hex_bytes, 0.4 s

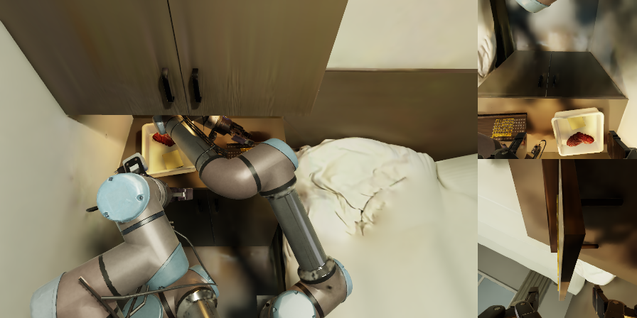R 68 953 766, 86 48 -16, -7 43 90, 64. L -181 665 347, -2 88 48, -100 -1 -4, 88. Camera 1088, 1 82 57, 100 -2 0

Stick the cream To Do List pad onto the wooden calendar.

9307D483E491AB2A990017EB81484F7FE8077FA000
